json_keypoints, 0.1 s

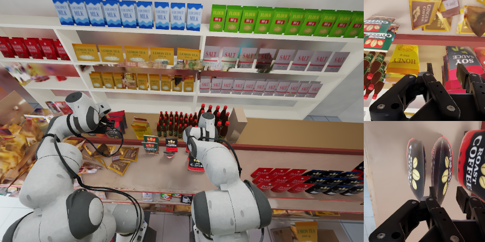R 445 -185 251, 0 0 -100, 100 -2 0, 35. L 469 420 414, 26 0 -97, 0 100 0, 40. Camera -86 -43 1155, 65 0 -76, 3 -100 3
{"right": {"points": [445.3, -184.7, 371.4, 417.9, -184.1, 251.4, 472.5, -185.4, 251.3]}, "left": {"points": [437.9, 420.9, 529.6, 469.2, 450.2, 413.7, 469.2, 390.5, 413.9]}}

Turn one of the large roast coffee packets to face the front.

{"right": {"points": [445.4, -184.7, 366.2, 417.9, -184.0, 246.2, 472.7, -185.5, 246.2]}, "left": {"points": [438.0, 421.0, 529.9, 469.4, 450.5, 413.9, 469.2, 390.2, 414.2]}}
